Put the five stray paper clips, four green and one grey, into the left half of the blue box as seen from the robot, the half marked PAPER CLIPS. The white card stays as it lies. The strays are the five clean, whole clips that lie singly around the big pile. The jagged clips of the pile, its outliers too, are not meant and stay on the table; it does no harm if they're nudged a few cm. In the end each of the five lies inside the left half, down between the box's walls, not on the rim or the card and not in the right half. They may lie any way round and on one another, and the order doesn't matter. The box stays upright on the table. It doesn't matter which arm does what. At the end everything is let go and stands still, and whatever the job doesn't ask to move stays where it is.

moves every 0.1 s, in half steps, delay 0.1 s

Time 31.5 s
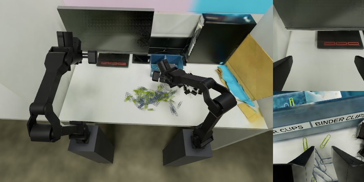C559 R554699393513580559597501477022 L434645391502566575600501497086

R504512499
hold
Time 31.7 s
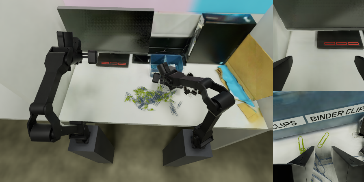C559 R555702393515579560597501475022 L434645391502566575600501497086

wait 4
R506508515
R509518530
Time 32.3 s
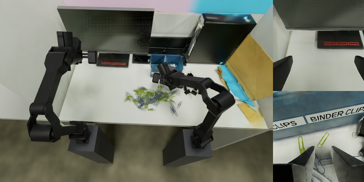C559 R555702394515579560597501475022 L434645391502566575600501497086

R511524532
R508520526
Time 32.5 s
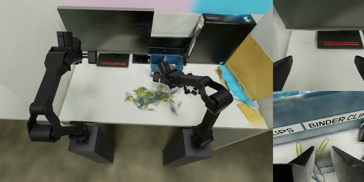C559 R556704397515579560597501475022 L434645391502566575600501497086

R504518513
R501514506
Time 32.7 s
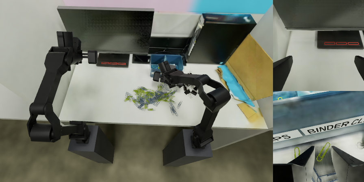C559 R557706399515579560597501475022 L434645391502566575600501497086

R500512500
R500512500
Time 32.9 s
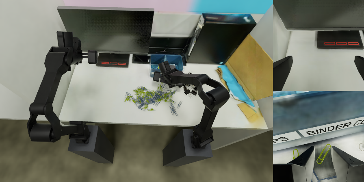C559 R557707400515579560597501475022 L434645391502566575600501497086

R500508500500500500494
R500504500500500500494
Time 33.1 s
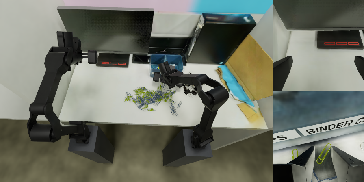C559 R557708400515579560597501475021 L434645391502566575600501497086

R502506498498500500480
R502506498498500500489
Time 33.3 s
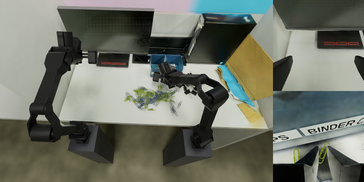C559 R556708400515579560597501475008 L434645391502566575600501497086

R499498492500500500495
R501494484
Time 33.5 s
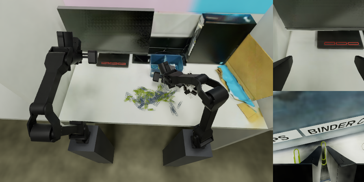C559 R556708400515579560597501475004 L434645391502566575600501497086

R500486486
R499476492
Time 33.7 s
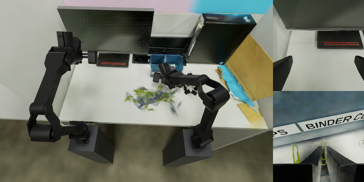C559 R557707398515579560597500475004 L434645391502566575600501497086

R501484496
R500496498
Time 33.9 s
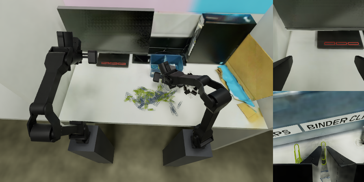C559 R557705397515579560597500475004 L434645391502566575600501497086

hold
hold
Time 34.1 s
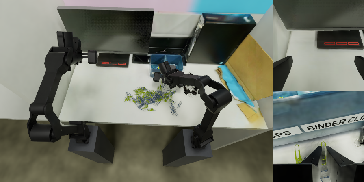C559 R557704397515579560597501475004 L434645391502566575600501497086

hold
R493480491498498502497
R489460482496496501497
R475416480496490501497
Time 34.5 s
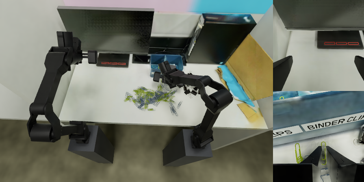C559 R556702396514579559597500476004 L434645391502566575600501497086

R467388478494484501497
R464392500491482503497
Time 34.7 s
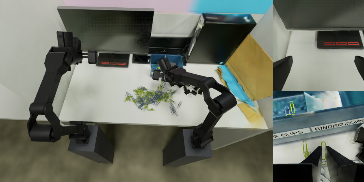C559 R553693394512580558598501479004 L434645391502566575600501497086

R470414521489482502497
R473454564484482501497
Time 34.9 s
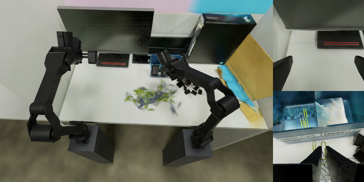C559 R549682395507582556599501486004 L434645391502566575600501497086

R472484595478480500497
R476526603478478500497
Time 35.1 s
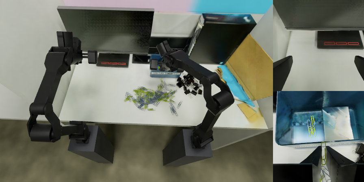C559 R546679402504586551600501492004 L434645391502566575600501497086

R480552594478478500497
R481582578480480499497
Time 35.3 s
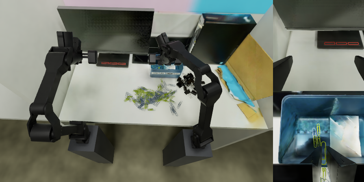C559 R544682413500590544600501499004 L434645391502566575600501497086

R483596566482480499497
R486576546488486500497
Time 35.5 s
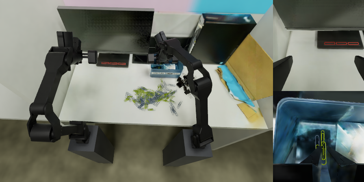C559 R542691420497593538600500506004 L434645391502566575600501497086

R491550531492490501497
R495520515
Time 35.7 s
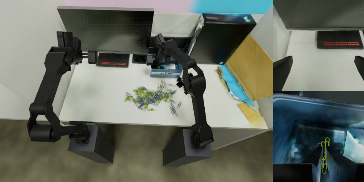C559 R541699424496594533599501511004 L434645391502566575600501497086

R497508506
hold
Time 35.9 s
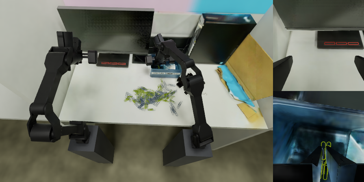C559 R541701425495594533599501512004 L434645391502566575600501497086

hold
R500500498500500500514
R500500500500500500512
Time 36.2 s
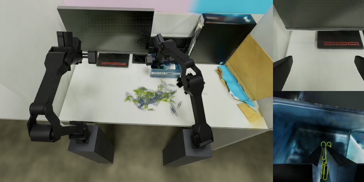C559 R541701425495594533599501512004 L434645391502566575600501497086

R501480482504502501511
R506458466508502501495
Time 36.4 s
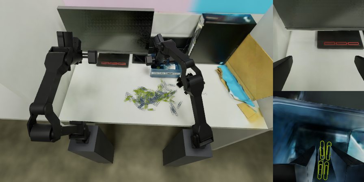C559 R541700424495594533599501512016 L434645391502566575600501497086

R509424435516504501540
R513402411520506501540
